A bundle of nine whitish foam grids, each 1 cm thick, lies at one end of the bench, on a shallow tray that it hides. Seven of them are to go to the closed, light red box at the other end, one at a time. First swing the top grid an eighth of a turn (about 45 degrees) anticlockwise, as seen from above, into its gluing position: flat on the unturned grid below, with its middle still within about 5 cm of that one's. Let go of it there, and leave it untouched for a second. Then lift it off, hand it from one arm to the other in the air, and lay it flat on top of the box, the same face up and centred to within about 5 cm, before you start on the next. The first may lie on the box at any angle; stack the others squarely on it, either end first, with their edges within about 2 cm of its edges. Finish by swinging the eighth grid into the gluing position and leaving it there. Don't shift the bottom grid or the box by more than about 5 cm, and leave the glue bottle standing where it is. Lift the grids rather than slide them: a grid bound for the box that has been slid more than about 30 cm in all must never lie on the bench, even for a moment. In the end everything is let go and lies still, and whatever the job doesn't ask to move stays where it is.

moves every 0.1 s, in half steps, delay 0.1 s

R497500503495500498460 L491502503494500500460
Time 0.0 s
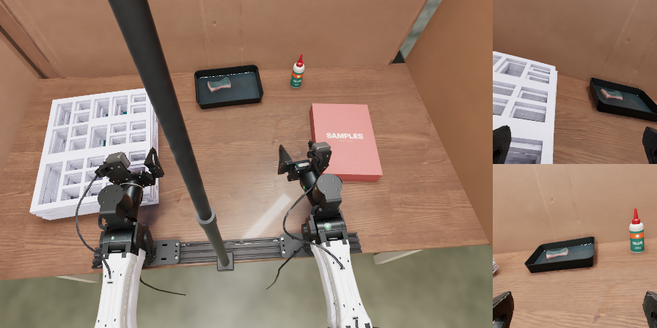C562 R530671357473500596594521526093 L417671351497504600596473504094

R493502509490500497460 L483504506490500501460
R483500519477500493463 L462506511475504502464
R476482527471502489481 L451494517467510503481
R474464534468504486491 L448482522463516504491
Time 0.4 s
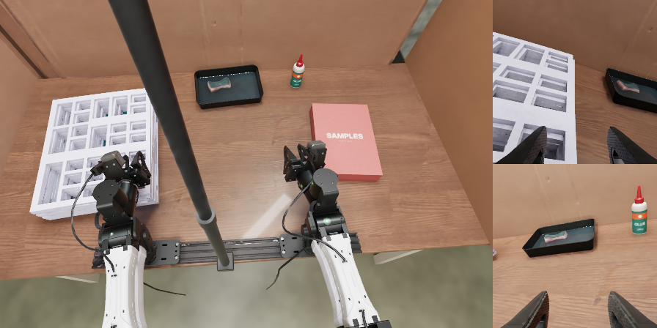C562 R527676359471518594594522525036 L407676352489520597594472517036

R478466539468506486500 L459480527463524504500
R478468541468508486500 L457482528464526506500
R476466542468506488500 L451480530465526510500
R475464543469506490500 L443478530467524514500
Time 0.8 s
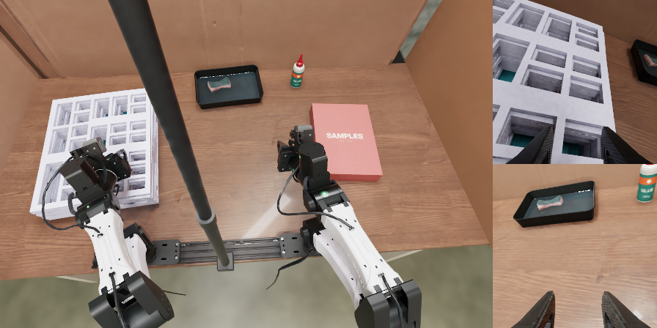C562 R522677364474546585596518520035 L397679355495548588594472521035

R471462546470506491500 L435478533467522516500
R469462545470506491500 L426480532468518517500
R467464545470506491500 L423482533467516516500
R466464548470504491500 L416486531465514516500
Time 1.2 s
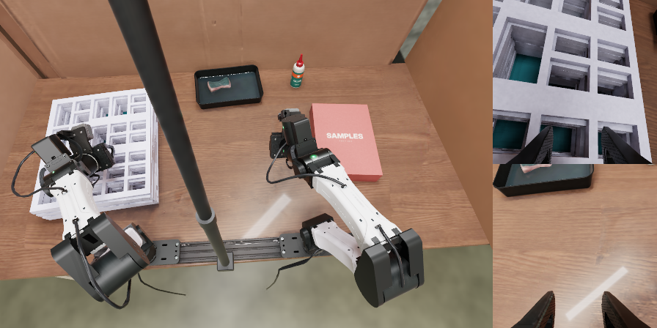C562 R518679369480570568598513515035 L387680359502569573595476520035

R463464551470504493500 L409488529464512519500
R460466550470504493500 L404494529460510520500
R458468549470502493500 L404496527460510518500
R456472549470502493500 L401498526458508519500
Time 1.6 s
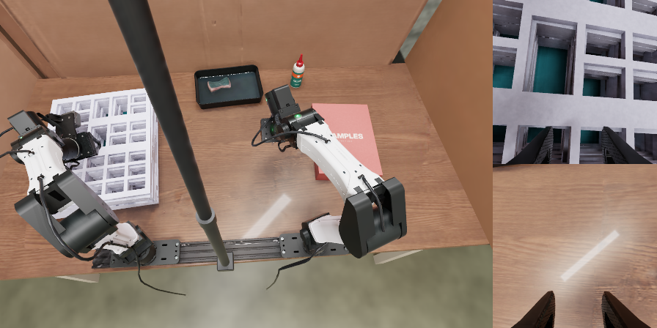C562 R513678375488587548599508510035 L375681363505585553596482520035

R454474550468502494500 L400502524457508517500
R453476548468502494500 L400504522457506517500
R454478545471500495500 L408504521461506516500
R461480539483500500500 L426502517471506514500
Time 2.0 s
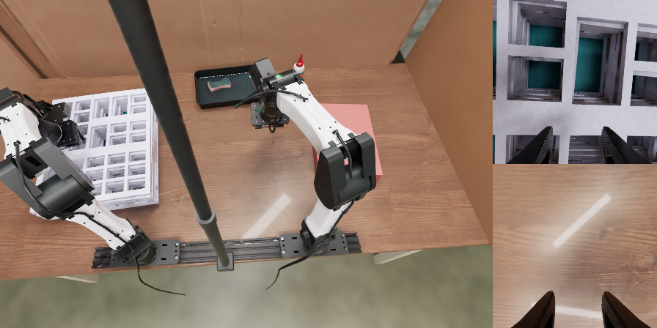C562 R509677381497597525600501508035 L362682367504595530597490521035

R463482534485500501500 L438502515477506512500
R467482526487500500500 L447502512479506512500
R467486526490500501500 L451504513480506509500
R471490521492500503500 L457504511484506508500
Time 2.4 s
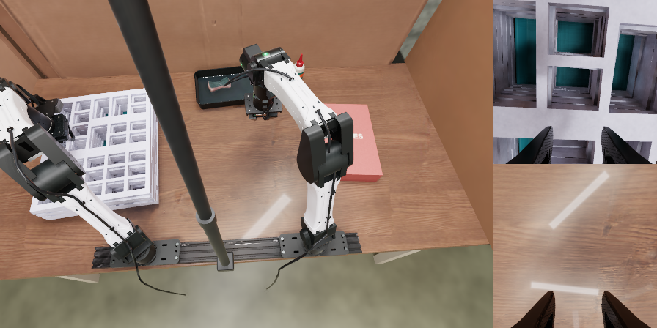C562 R506676384499599515600499508035 L355683368501598519598495520035

R474490517492500503500 L463504511487504506500
R476488517494500502500 L470504510489504506500
R476490517494500502500 L472504510489504506500
R478492516496500501500 L472506510489504504500
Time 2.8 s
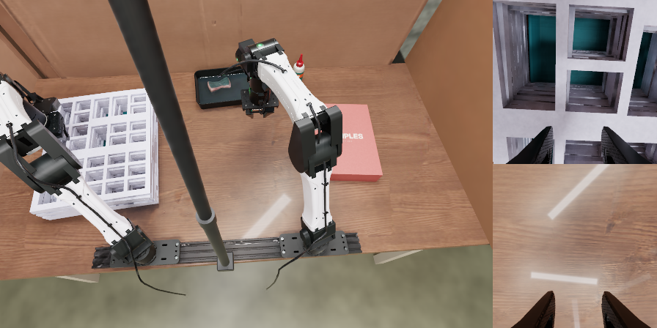C562 R504676386501600508600498508035 L350683369500599511598497520035

R477492514494500502500 L472506510489504504500
R479492514 L477506508491504505500
R481494511 L483506506495504504500
R484494508 L489504506
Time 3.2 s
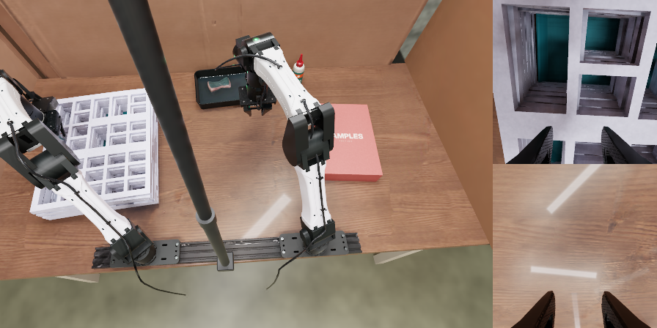C562 R503676388502600504600498508035 L348683369500600507598499520035

R487492505 L492504507
R487492505 L493506505
R487492505 L493506505
R489494504 L495504504
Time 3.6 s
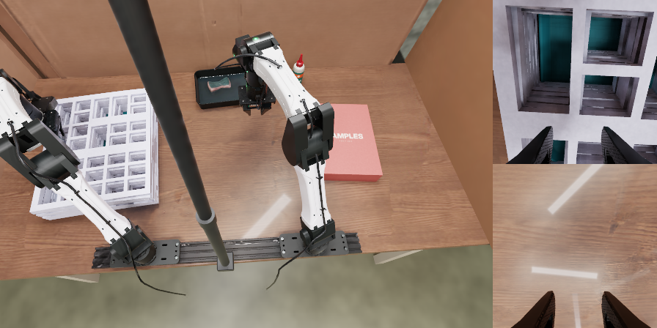C562 R502675388501600505600499508035 L347683370499600507598499519035

R492498503 L497502503
hold
hold
hold
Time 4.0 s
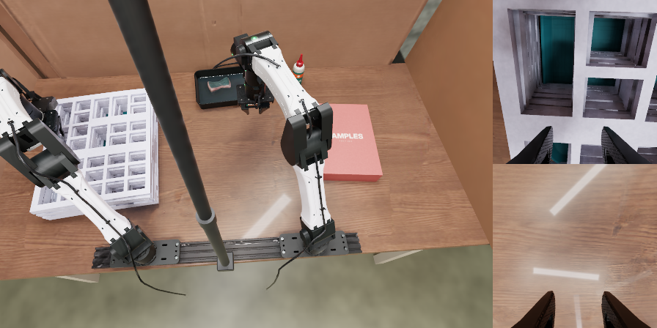C562 R501675388500600505600500508035 L346684370499600506598500518035

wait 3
L502516506500504500500
L501532508500506500500
L504532505498506501500
L509540495495504498500
L506542494
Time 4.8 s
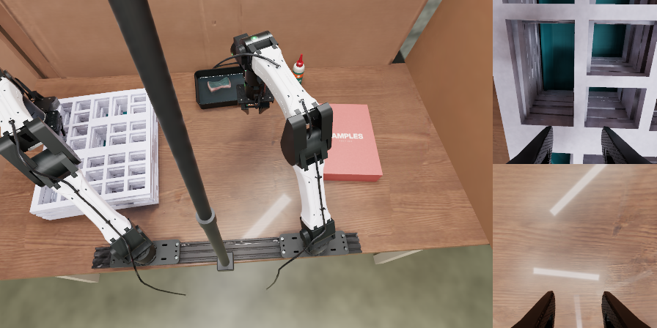C562 R501675388500600505600500508035 L346686372498600507599501516035

L506540492
L507528491
L507524491
L506522494
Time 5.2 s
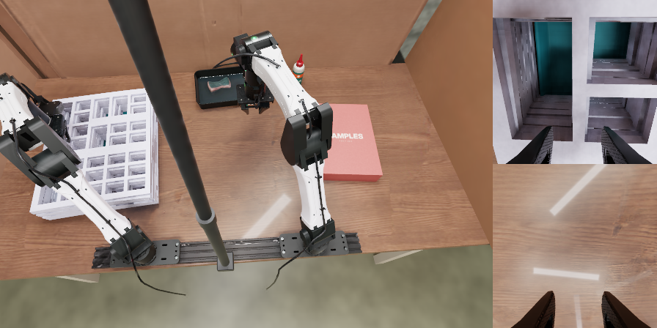C562 R501675388500600505600500508035 L346691372498600506599501515035

L506522494
L506524494
L507524491
L507520491
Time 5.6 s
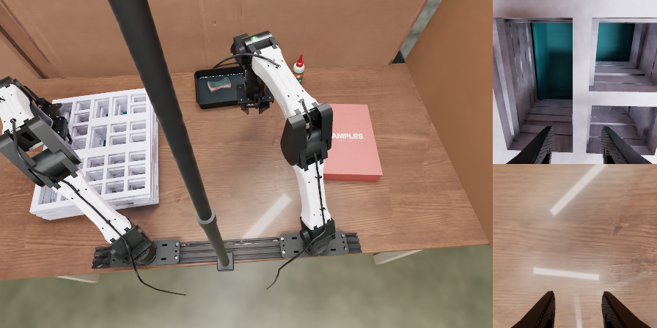C562 R501675388500600505600500508035 L346694372498600506599501515035

L507512491
L506506494
L506506494
L506506494
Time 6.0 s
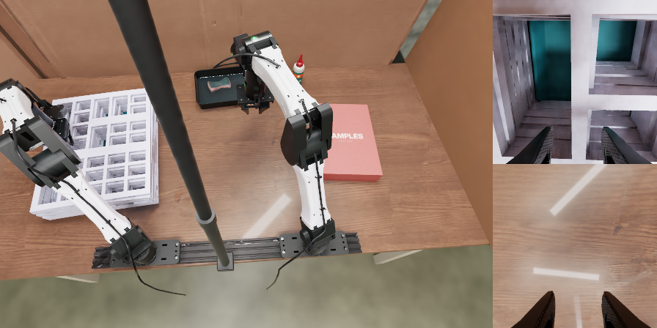C562 R501675388500600505600500508035 L346696371499600505599500515035

L504500494
L501494497
L500492500
L500492500
